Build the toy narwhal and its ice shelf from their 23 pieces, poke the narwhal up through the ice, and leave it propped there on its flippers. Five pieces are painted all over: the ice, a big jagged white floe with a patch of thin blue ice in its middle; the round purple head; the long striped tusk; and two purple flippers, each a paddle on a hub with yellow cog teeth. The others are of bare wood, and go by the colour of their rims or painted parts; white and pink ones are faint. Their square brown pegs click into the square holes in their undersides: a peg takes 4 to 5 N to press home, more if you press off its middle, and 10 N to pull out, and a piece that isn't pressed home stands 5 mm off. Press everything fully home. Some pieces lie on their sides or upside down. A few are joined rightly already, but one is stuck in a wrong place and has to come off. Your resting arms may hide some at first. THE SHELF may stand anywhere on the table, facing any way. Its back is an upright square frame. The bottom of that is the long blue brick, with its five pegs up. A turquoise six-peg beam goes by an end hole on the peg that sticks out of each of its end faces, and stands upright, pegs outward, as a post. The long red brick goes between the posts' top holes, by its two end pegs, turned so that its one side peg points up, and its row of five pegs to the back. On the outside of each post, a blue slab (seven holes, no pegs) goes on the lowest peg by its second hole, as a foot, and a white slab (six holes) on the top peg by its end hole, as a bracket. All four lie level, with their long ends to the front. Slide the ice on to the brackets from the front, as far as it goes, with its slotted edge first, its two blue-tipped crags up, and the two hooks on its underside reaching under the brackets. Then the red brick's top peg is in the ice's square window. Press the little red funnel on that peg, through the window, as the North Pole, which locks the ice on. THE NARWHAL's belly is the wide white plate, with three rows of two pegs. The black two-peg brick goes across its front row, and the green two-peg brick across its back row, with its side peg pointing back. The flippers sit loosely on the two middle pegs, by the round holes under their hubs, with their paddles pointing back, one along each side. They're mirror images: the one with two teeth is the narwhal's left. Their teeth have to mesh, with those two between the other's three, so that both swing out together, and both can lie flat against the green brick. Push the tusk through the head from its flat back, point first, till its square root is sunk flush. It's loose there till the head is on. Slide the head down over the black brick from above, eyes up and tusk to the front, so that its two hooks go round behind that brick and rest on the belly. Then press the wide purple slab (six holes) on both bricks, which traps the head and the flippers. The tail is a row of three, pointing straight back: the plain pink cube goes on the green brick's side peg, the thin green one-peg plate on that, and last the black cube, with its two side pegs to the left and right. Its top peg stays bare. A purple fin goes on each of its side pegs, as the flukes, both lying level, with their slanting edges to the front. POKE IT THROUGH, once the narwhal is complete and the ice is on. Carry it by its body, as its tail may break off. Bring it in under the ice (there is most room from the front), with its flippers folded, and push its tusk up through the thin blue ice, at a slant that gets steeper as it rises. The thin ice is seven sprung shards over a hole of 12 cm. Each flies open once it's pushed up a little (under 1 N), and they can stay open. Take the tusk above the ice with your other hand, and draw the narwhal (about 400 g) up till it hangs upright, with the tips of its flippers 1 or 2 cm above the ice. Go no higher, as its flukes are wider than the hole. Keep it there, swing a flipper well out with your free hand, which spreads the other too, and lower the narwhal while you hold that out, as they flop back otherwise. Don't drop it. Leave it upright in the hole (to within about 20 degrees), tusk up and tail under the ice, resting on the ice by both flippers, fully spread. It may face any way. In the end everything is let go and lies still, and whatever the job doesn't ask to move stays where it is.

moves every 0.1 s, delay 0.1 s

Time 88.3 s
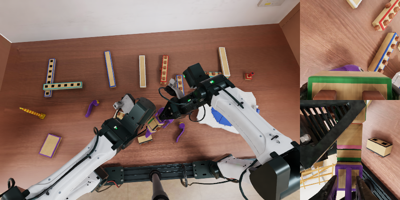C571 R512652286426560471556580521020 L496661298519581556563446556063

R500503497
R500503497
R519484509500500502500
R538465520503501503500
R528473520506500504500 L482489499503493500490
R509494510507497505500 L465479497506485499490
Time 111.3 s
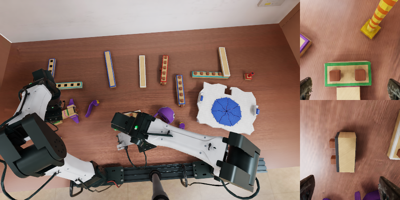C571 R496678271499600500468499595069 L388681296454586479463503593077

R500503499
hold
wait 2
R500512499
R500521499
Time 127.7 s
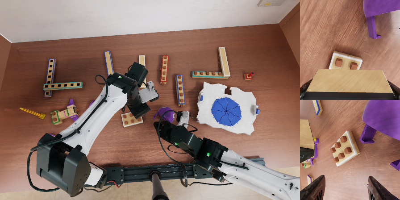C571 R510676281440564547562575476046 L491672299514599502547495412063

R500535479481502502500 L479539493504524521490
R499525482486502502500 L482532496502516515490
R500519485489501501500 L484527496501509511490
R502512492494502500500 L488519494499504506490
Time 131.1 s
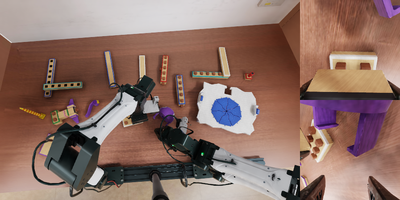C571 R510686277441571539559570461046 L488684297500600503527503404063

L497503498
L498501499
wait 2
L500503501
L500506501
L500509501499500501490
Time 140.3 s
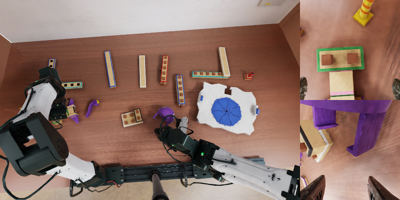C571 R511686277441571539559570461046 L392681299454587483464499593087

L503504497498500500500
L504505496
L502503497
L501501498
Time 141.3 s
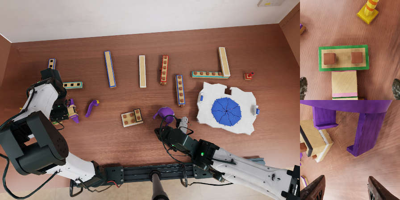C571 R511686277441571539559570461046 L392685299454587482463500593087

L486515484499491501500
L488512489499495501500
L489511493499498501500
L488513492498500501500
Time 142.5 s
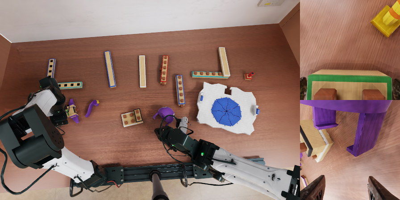C571 R511686277441571539559570461046 L387694294456587479458501591087

hold
hold
L498500499
L498500499
L498500499
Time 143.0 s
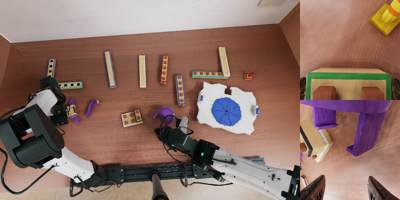C571 R511686277441571539559570461046 L387694295456587479459501591087

L498500499
L498499499
L498499499
L498499499
L498499499
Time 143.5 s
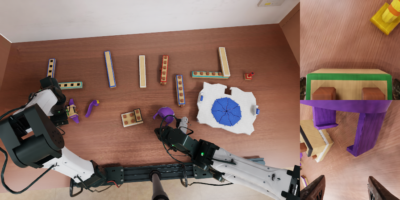C571 R511686277441571539559570461046 L387695295455587478460502592087

L498499499
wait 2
L499499499500500501460
L499499500500500500460
L500500499500500500460
L500499500500500500460
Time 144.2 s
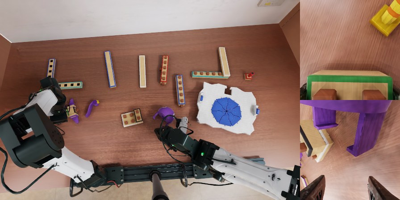C571 R511686277441571539559570461046 L386695294455586478460502592063

L500499500500500500460
L500499500500500500460
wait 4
L492477503503500502490
L484454506507500504490
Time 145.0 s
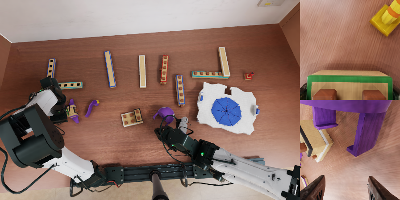C571 R511686277441571539559570461046 L387695294455586478460503592063

L489456508507511503490
L494463511509522502490
L511474515504536498490
L528483516496545493490
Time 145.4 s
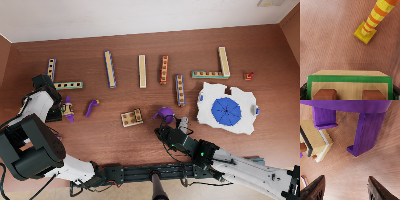C571 R511686277441571539559570461046 L386685296450586490476497597063

L535484519494549491490
L539483520494550490490
L540484519495550490490
L541485518495550491490
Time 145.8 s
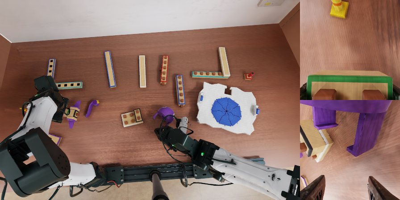C571 R511686277441571539559570461046 L396682300457590504523506597063

L544487518497551492490
L546487517498551492490
L548487515499551492490
L549488513500551492490
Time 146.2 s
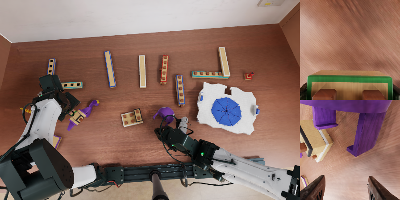C571 R511686277441571539559570461046 L409680304470594516567509574063

L551488511501551493490
L552489509502552493490
L554489507503552493490
L555489505504552493490
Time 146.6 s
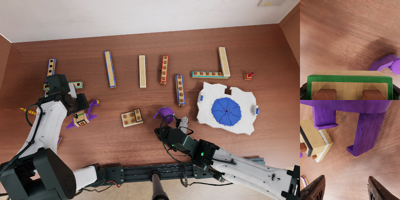C571 R511686277441571539559570461046 L423678305485596524595506532063

L556490502506551493490
L556490500507551492490
L557491496508551492490
L558491494508551491490
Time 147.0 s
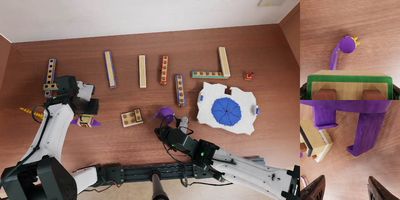C571 R511686277441571539559570461046 L438678304503596528598502482063

L558492490509551491490
L558492488510550490490
L558493487513550490490
L557493488515550489490
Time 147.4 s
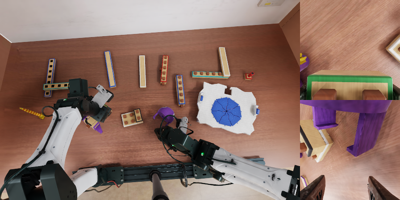C571 R511686277441571539559570461046 L454680300522594524578498437063

L553494486515547488490
L550494484514543488490
L542499483510536488490
L536503485507530488490
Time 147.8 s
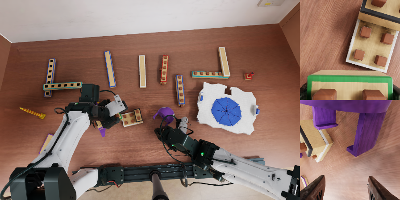C571 R511686277441571539559570461046 L466682294538591518543500410063

L525505492505519490490
L518508496503511491490
L513502498502506492490
L511497498501504493490
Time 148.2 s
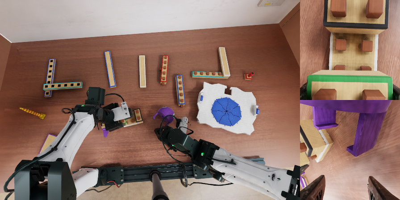C571 R511686277441571539559570461046 L470686292542589515529502404063

L511494500501503493490
L511494500501502493490
L510494500501501493490
L510493500501501493490
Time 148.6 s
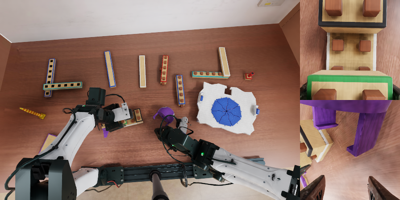C571 R511686277441571539559570461046 L470687291543589515528502404063

L510493500501501493490
L510493501501501493490
L510493501501501493490
L510493501501501493490
L510493501501501493490
L510493501501501493490
L509494501501501494490
L507495501501501495490
L504496501501501497490
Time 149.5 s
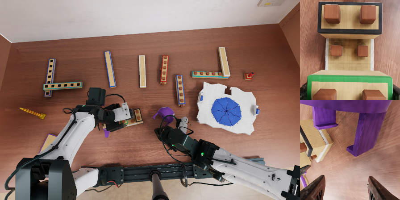C571 R511686277441571539559570461046 L472686291547587514527501404063

L503497501
L502497501
L501498501
L501498501
L501498501
L501498501
L501498501
L501498501
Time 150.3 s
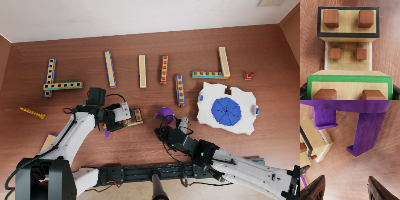C571 R511686277441571539559570461046 L472685291548587514527501404063

L501498501
L500498501
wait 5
L498501503500499500490
L496503504500498500490
L495505505
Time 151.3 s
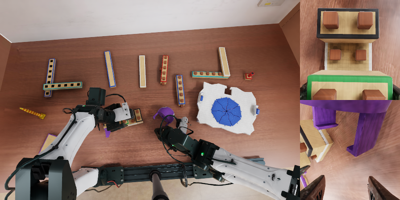C571 R511686277441571539559570461046 L472685292548586515527502404063

L494506504499498500490
L497506501
L501505499499500500490
L503504498
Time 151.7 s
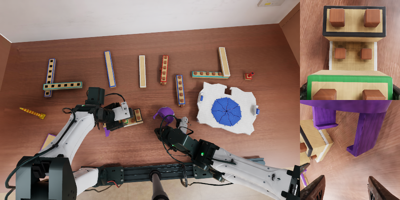C571 R511686277441571539559570461046 L471686293548586516528503404063

L503504497498501500490
L502505496
L502504497
L501504497
L501505497
L501504497
L501504497
L501505497
L501504497
L501505497
L501504497
L501504497
L501505497
L501504497
L501504497
L501504497499501500490
L501504497
L501504497
L501504497
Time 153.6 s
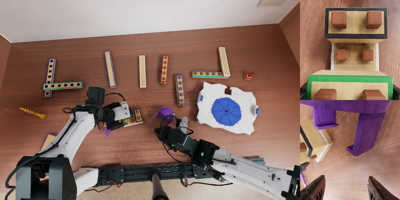C571 R511686277441571539559570461046 L472686293548586517527503404063

L501504497
L501504497
L501504497
L501503498
hold
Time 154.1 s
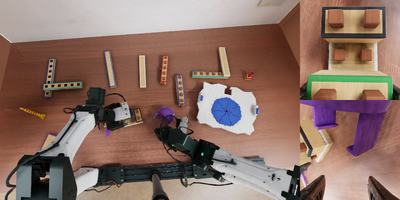C571 R511686277441571539559570461046 L472686292548586516527503404063

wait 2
L500502499
L501503499499500500490
L500503499
hold
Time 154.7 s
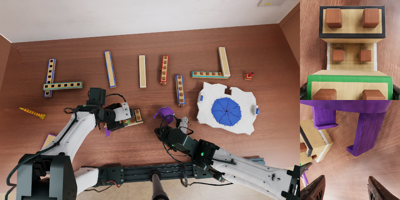C571 R511686277441571539559570461046 L472687292549586515526502403063

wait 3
L500500500
L500501499
L500503499499500500490
L500504498498500500490
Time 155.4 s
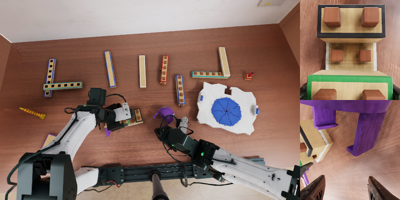C571 R511686277441571539559570461046 L472688292549586515526502403063

L500504498
L500502499
L500502500
L500502500
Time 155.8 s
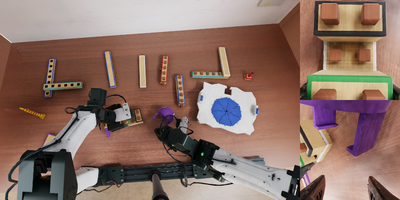C571 R511686277441571539559570461046 L472689292549586514526501403063

hold
hold
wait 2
L494511495497498505490
L488521491495495509490
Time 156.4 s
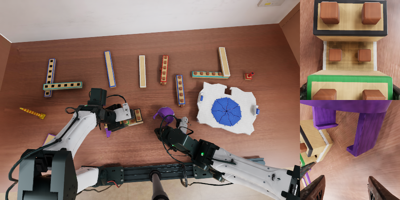C571 R511686277441571539559570461046 L472689292549586514526501403063

L488520491495495509490
L484523487493495512490
L481525484491495514490
L481523485491495513490
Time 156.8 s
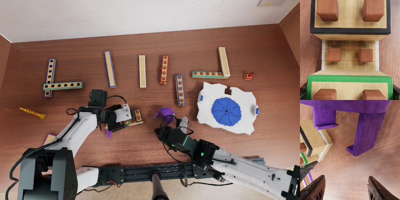C571 R511686277441571539559570461046 L472690292548586515527501404063

L481523485491495513490
L487517489493496509490
L492511493495498506490
L497505497498499503490
L502499501500500499490
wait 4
L500501500500500500515
L500500500500500500516
L500501500499500500514
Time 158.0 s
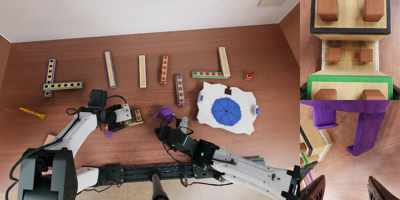C571 R511686277441571539559570461046 L472690292548586515527501404077

hold
hold
hold
L494474508504498501500
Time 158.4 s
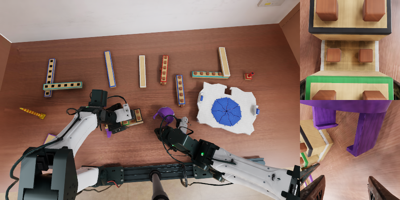C571 R511686277441571539559570461046 L472691292548586514527501404077

L489450515507497501500
L488437519510498500500
L488438519512498500500
L481467504507496499500
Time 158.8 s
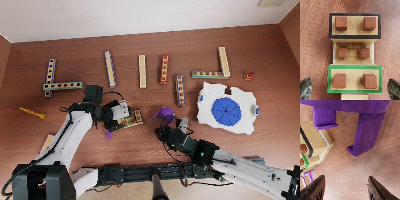C571 R511686277441571539559570461046 L470677293548586516529502404077

L473490495505493497500
L456498494507488494493
L446500492509486492493
L432494500514484491489
